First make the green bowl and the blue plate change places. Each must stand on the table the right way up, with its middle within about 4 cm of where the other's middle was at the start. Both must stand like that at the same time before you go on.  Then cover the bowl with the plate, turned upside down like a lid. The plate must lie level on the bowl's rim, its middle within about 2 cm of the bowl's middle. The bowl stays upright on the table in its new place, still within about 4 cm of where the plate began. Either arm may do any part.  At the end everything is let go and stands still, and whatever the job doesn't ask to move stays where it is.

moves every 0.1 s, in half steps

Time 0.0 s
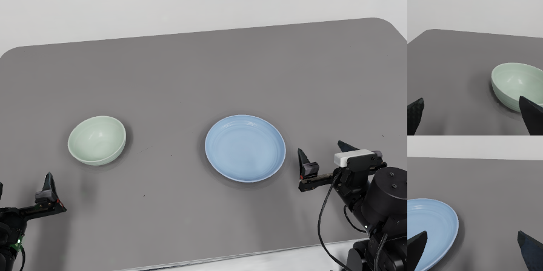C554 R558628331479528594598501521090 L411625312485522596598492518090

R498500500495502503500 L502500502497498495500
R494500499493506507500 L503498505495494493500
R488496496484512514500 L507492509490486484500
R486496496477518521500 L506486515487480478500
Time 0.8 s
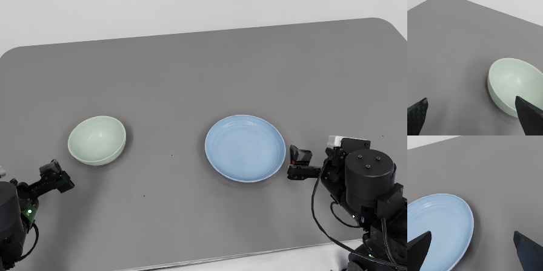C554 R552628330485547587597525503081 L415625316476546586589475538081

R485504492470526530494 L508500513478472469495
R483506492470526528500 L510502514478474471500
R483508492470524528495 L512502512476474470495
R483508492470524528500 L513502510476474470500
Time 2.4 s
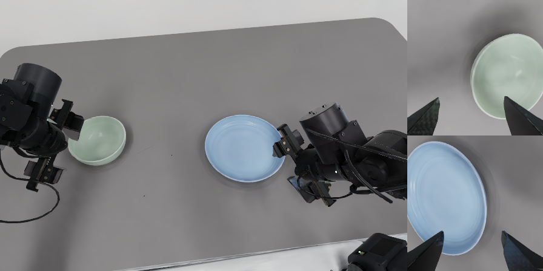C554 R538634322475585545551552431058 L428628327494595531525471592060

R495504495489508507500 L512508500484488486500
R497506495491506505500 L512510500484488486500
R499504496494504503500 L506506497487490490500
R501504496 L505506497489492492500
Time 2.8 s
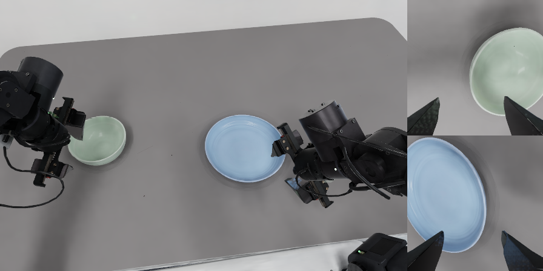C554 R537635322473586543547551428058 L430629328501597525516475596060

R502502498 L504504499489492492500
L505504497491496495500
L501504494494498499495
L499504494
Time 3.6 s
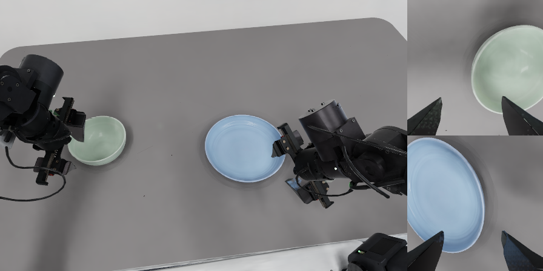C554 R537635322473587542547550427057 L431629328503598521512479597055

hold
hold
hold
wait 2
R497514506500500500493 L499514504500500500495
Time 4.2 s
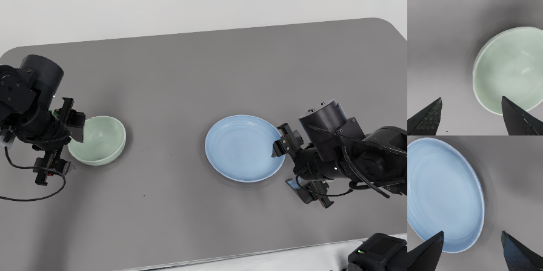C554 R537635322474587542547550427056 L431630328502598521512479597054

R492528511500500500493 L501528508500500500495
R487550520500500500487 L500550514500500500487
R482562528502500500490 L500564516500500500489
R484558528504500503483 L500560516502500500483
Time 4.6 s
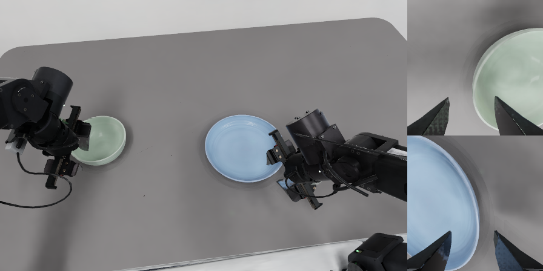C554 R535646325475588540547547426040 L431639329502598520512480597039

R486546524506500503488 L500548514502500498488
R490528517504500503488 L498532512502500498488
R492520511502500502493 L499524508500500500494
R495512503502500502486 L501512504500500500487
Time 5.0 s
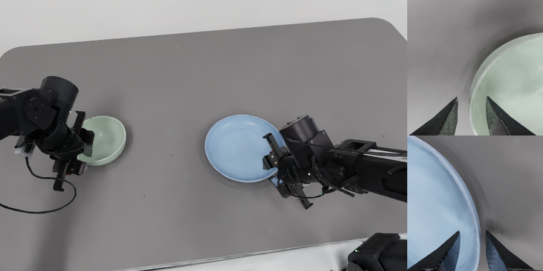C554 R534651327475587541546549426023 L431644331502598521512479597023

R501510496502498500489 L500508500500500500489
R501504494502498500480 L500504498500500500480
R498502498500498500485 L498504498500500500485
R498502500500500500495 L498504498
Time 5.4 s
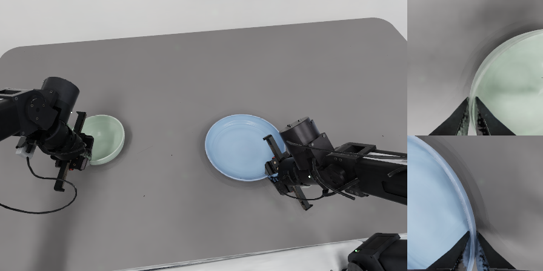C554 R534652327474587542546549427006 L431645331502598520512479597004

R500504498
R501504496
R501504496
R501494496 L498486498
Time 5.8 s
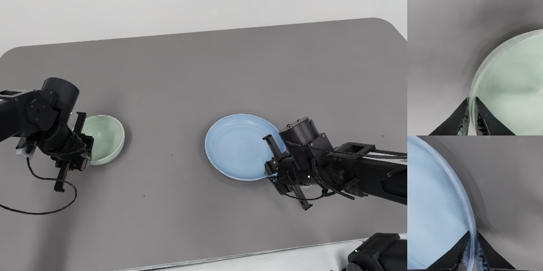C554 R534652327474587542547549427005 L431645331502598521512479597004

R503484496 L494472497
R500464498 L476440499
R497448504 L461416505
R495454505 L453416502
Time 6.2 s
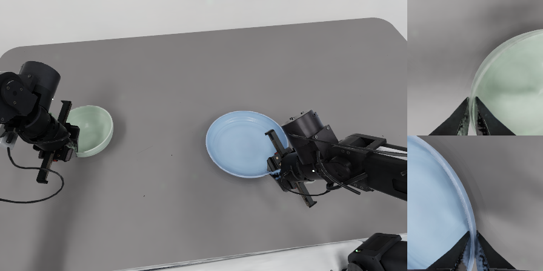C554 R534646327475588541547548426005 L425634332502598521511479597004

R498470502 L454430496
R498480502 L459440492
R497482506 L462444495
R495488505 L470450496
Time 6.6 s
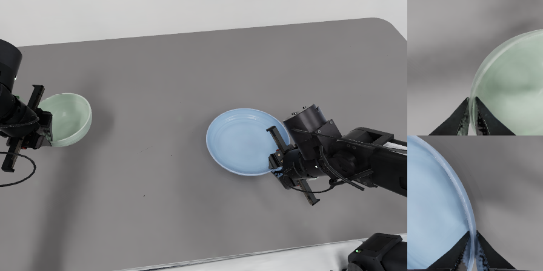C554 R534643326475588540547547426005 L416624331502598520511480597004

R495492505 L476458499
R495492505 L482466499
R497492508 L486472500
R497492508 L492480499
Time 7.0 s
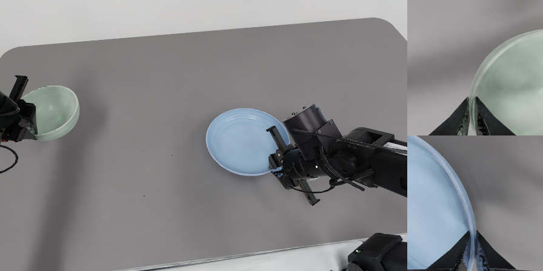C554 R534643326475588540547547426005 L412618331502598520512480597004

R497492508 L494482501
R497494506 L494482501
R497496504 L494482503
L494484501
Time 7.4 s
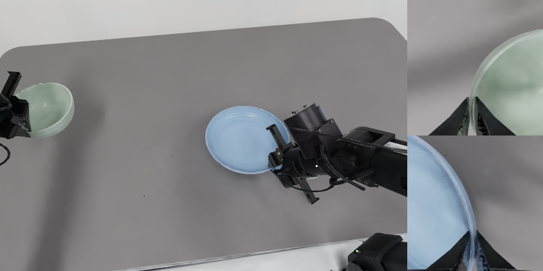C554 R534642327475587541547549426005 L410616331502598520512480597004

L494484503
L495486503
L500490502
L504494503
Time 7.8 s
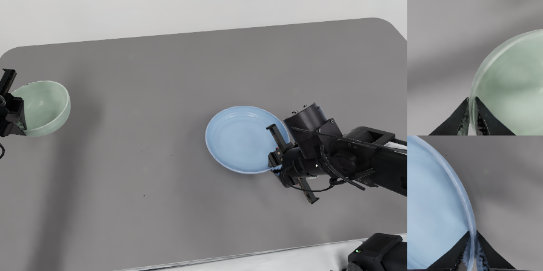C554 R534642327474587542547549426005 L409615331502598520512480597004

L504494503
L504494503
L504494503
L502496502
hold
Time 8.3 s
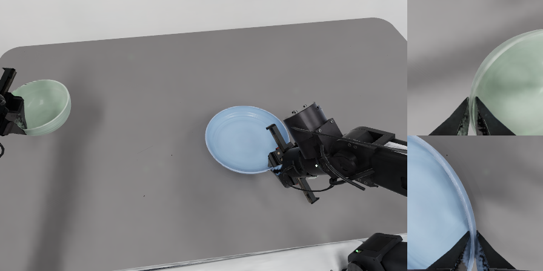C554 R534642327474587542547549426005 L410614331503598520512480597004

hold
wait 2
R486502502500496500496
R469502504500494500496
R445502506502490502496
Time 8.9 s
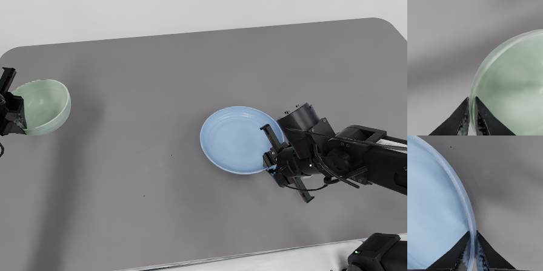C554 R530643327473587541549549428005 L410614331503598520512479597004

R430502508502490500496
R430502508502490500496
R430502510500490500496
R430504510500490500496
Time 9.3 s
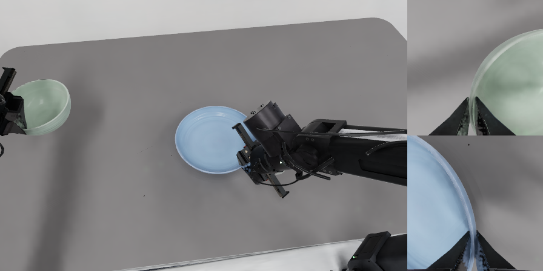C554 R516643329470587539555549432005 L410614331503598520512479597004

R426504510500488500496
R453504505500492500496
R453504505500492500496
R441506506500490498496
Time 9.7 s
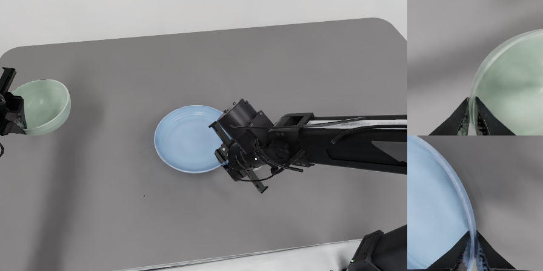C554 R505643330468587537559549436005 L410614331503598520512479597004

R424506506500486500496
R453504504500492500496
R455506504500492498496
R441508504498490498496
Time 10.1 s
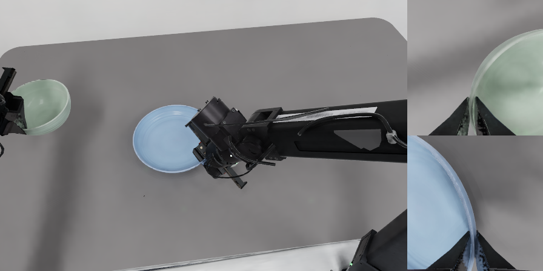C554 R493644332465587536563550441005 L410614331503598520512479597004

R424510506498486498496
R455508502498492498496
R456510500498490498496
R443510502498488498496
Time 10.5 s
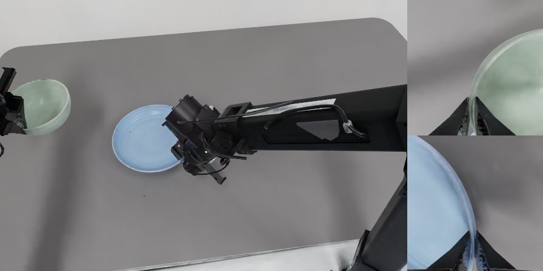C554 R482644333463586534567550445005 L410614331503598520512479597004

R427512504498484498496
R454510498498488498496
R456512498499490496496
R443512502499488496496
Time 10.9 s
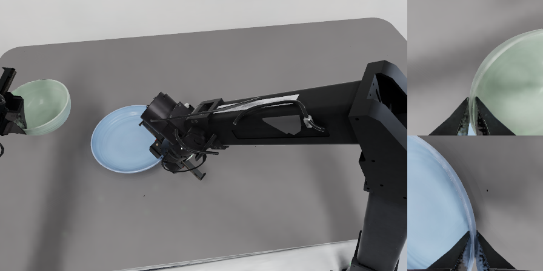C554 R470645335460586532570551450005 L410614331503598520512479597004

R427512504498484498496
R458512498497488495496
R458518498497490495496
R445522500497488495496
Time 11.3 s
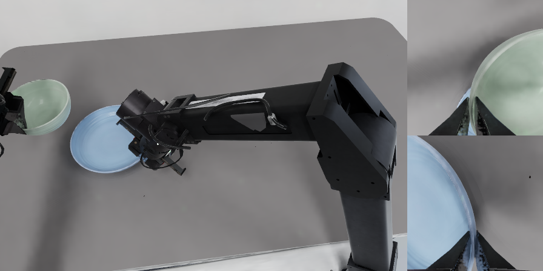C554 R459645336459586529573551455005 L410614331503598520512479597004

R450522499499488496496
R473528494497490495496
R486536496497494495496
R494538497496496497514
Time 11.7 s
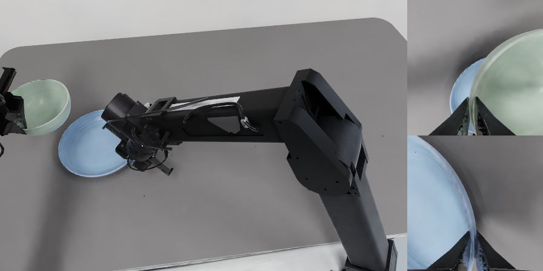C554 R453649336458587527576550458006 L410614331503598520512479597004

R499532496
R498518498498498500511
R503516496
R505508495497498495510
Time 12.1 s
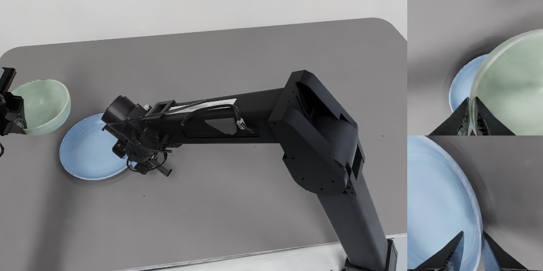C554 R452650337457586527575551458020 L410614331503598520512479597004

R507498493497498495510
R516478488497498495518
R523460483497498495513
R521460483497498495512
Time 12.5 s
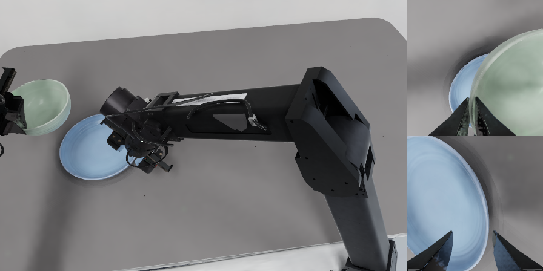C554 R453643336456586528575552459041 L410614331503598520512479597004

R518476484497498494506
R518500488497500494500
R513510492497500494500
R511512495497500495500
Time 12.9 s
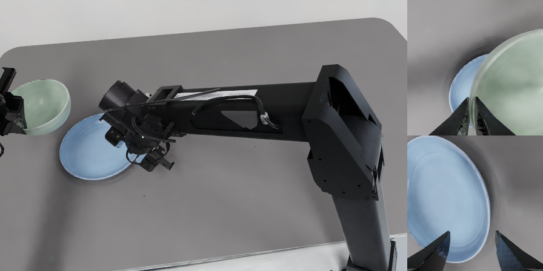C554 R454639335457586527575551459045 L410614331503598520512479597004

R509514495497500495500
R509514495497500495500
R509514495497500495500
R507512495
R505508497
R502506498
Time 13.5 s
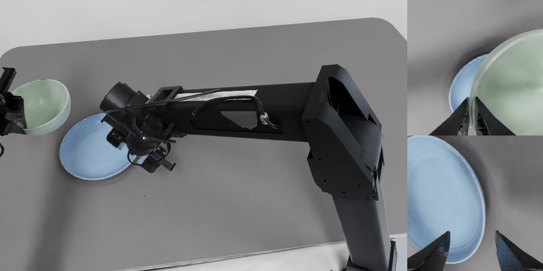C554 R455640334458587527576550459045 L410614331503598520512479597004

R502506498
hold
hold
hold
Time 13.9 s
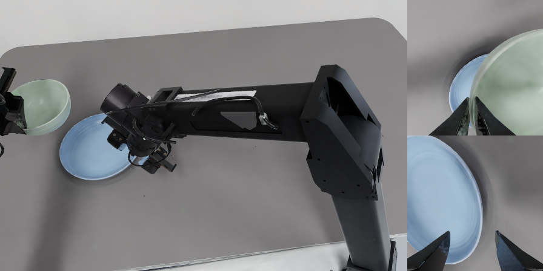C554 R455641334458587526577549458045 L410614331503598520512479597004

hold
R514494504502502498500 L504500501
R527490508 L508500501
R552480515506506497505 L528502502500506500497
R568472522510508497505 L544506502500508500497
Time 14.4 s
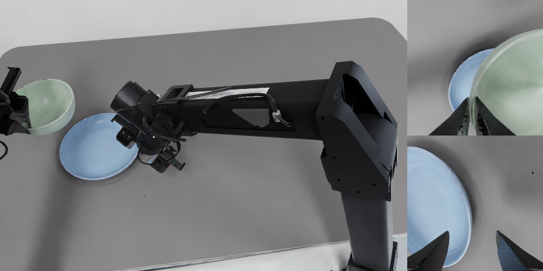C554 R462640335461588528576548457048 L413614331504598520515479597004

R568472522513510496500 L550508501500508500497
R566472521512508498505 L556510502500508500497
R568474520511508495505 L566512503500510500497
R572472520513510496500 L576512503500512500497
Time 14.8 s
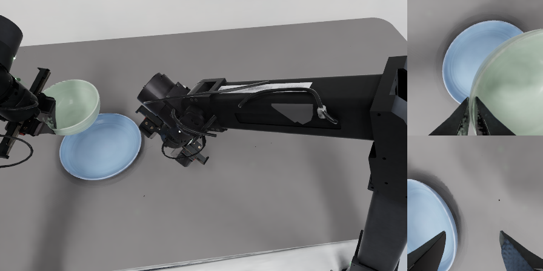C554 R475636338465587535575549455054 L425615332506598520523479595004

R549480513508506497500 L548512501500506502497
R551480511508506497500 L546514502500506502497
R561480513511506495500 L556516504499508504497
R574474516513510496500 L576518505500512502497
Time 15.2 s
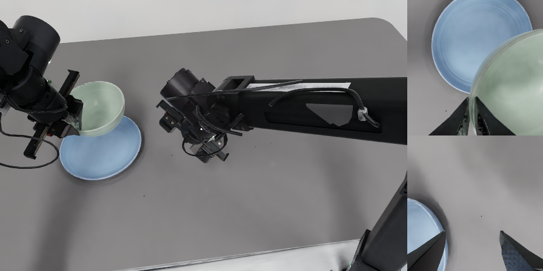C554 R486633340468586540574549454054 L437617332507598520530479593004

R551480513508506497500 L550514503500506500497
R551482511508506497508 L548514505500506502497
R564482507509506495508 L558516504500508502497
R577478511511510493505 L576518505500512500497
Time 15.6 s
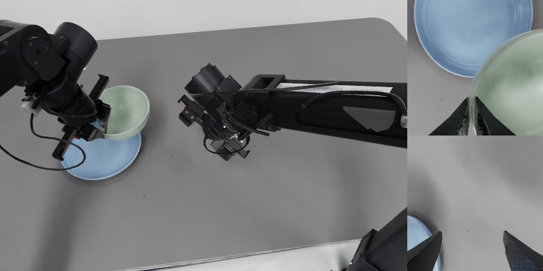C554 R497630342472585545572550452061 L448619332509598519537479591004

R551482509511506495500 L550510507502506500497
R554486506509506495500 L548512507502506502497
R564484505509506495500 L558514506502508502497
R578478509513510496500 L576518505500512500497
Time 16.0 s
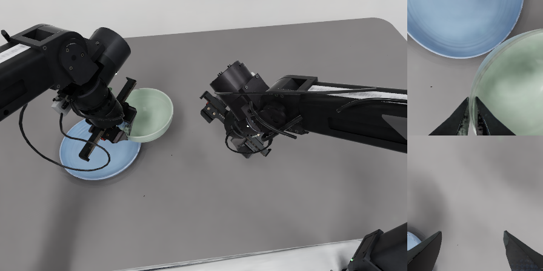C554 R509628343476583551571550451062 L459622333510598519543479588004

R554484506509506495500 L550514505502508500497
R554486506509506495508 L550514507502508502497
R564484503509506495508 L558518506502508502497
R578480503511508493505 L574524504500512502497
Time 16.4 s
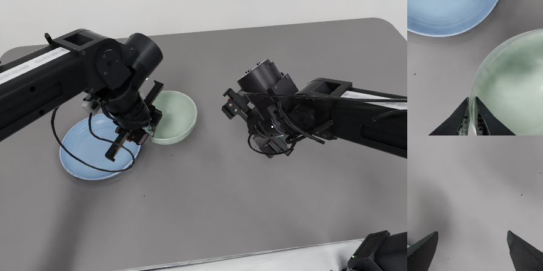C554 R520626343481581555570551450069 L471624333511598518550478584004

R552486503509506495500 L550516503500508502497
R552488501509506495505 L550514507502508500497
R564488501511508495505 L558518506502508502497
R577482501513510494500 L574524504500512502497
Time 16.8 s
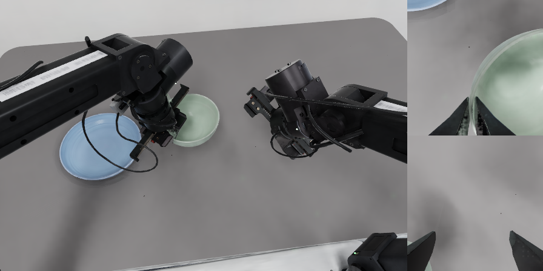C554 R532624343486579560568552448074 L482627334513598518556478580004

R552486501509506495500 L550520503500508502497
R553488499509504495505 L546518504500506502497
R565490497509506495505 L558520504500508502497
R575486496511508495500 L575528500500512502497
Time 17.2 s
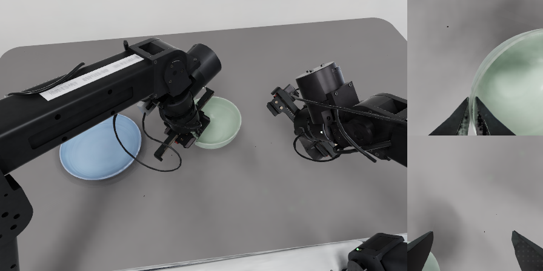C554 R544623343492576564567552447078 L493630335514597517561478576004

R547488498508504497500 L549524499500508502497
R547490496509504495505 L544522500500508502497
R561490494511506495505 L556524506502510502497
R576486494513508494500 L572532502500514502497
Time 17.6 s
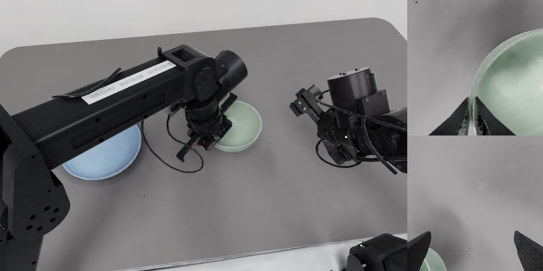C554 R555622342498573568565553446083 L505633336516597517566477571004

R545488496508502497500 L545526496499510504497
R543490496509502495500 L527526498499506504497
R557492494511504495500 L524530501500504502497
R572490492513508494500 L530540502500506502497
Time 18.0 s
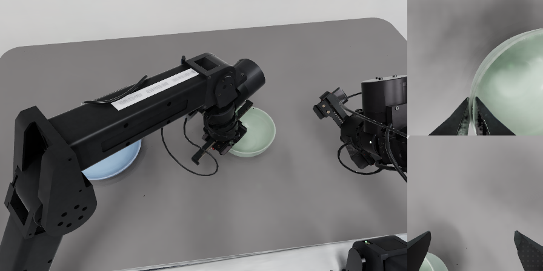C554 R567621340503570571564554445083 L511638336516597516569478569004

R567486495515506494507 L520546501
R565490495515506494507 L510546501
R547490498513504494500 L504538501500500502514
R528490502513502496500 L500530500500500502507
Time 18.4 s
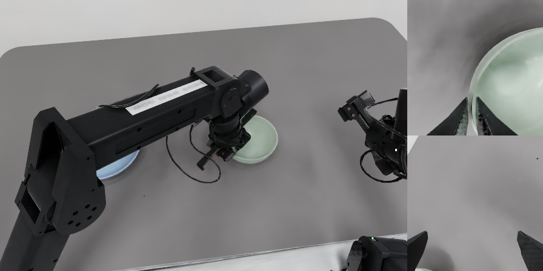C554 R578621339510566575562555444089 L513643336517597516570477568009

R517488506511502495500 L498518498500500502516
R517490506511504495500 L497514495499500504510
R518490504511504495500 L495492495499500504519
R520490503511504495500 L491474491499500504513
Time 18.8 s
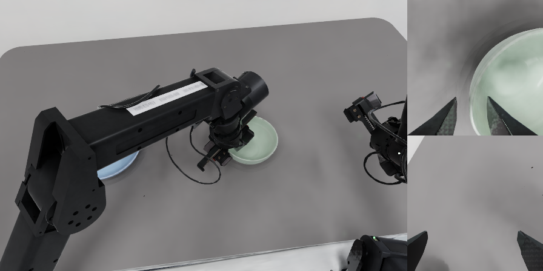C554 R582621339514563577561556443089 L513643336516597516570477567030

R516488504511504495500 L487460490500500502521
R509488505509502495500 L487460490500500502515
R507490505508502497500 L489468490499500504509
R507490505506500497500 L489478490
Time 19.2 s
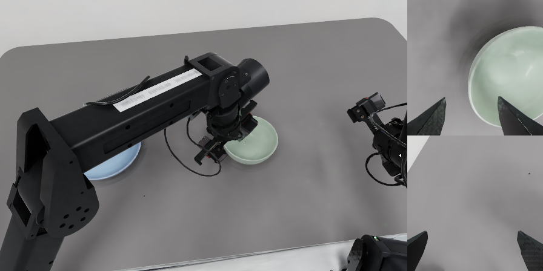C554 R584621339516561578560556444089 L512635335517597516570477567048

R506490503506500497500 L491482491
R503488505506500497500 L493488493
R502490502506500499500 L493490493500500502507
R502490502506500499500 L493490495500500502507
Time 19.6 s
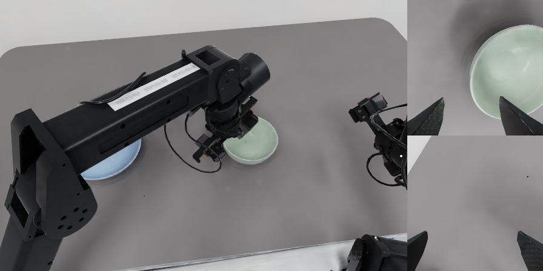C554 R585621339517560578560557444089 L511632334517597516570477567053

R502490502 L493490495
R503490505506500499500 L493492493
R504492503 L495492495
R502496502 L497496495
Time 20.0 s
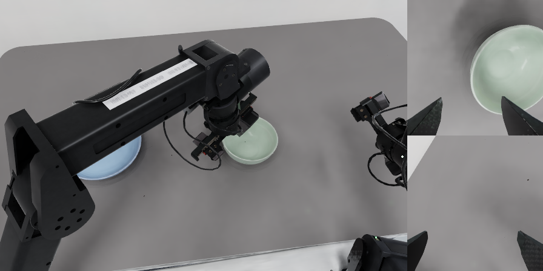C554 R585621340518558579560557444089 L511630334517597516570477567055

L497500495
L497504495
L498504498
L498504498
L498504498
